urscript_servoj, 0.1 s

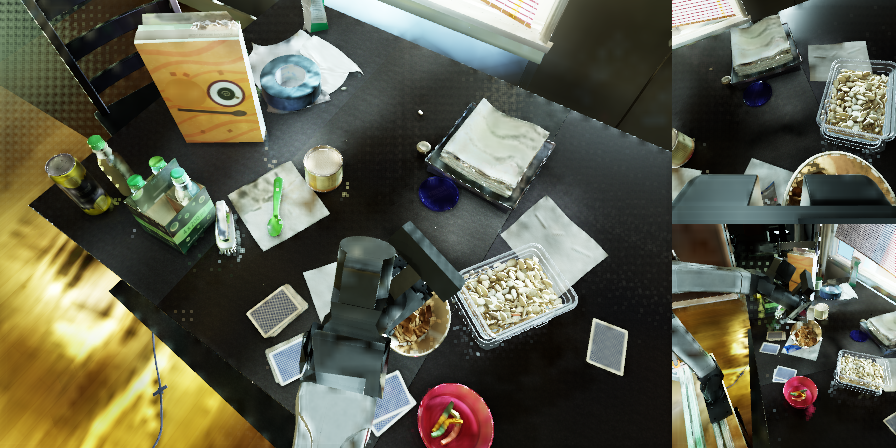R joints 6 80 61 -21 20 33, 388 4 208, 75 -27 -61, -49 -84 -22, 4. Camera 148 1 805, 46 17 -87, 31 -95 -1
servoj([0.1037, 1.3998, 1.0717, -0.3743, 0.3540, 0.5707])
rq_move(242)

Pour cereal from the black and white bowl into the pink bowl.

servoj([0.0368, 1.3529, 0.9992, -0.4143, 0.3730, 0.6245])
rq_move(255)
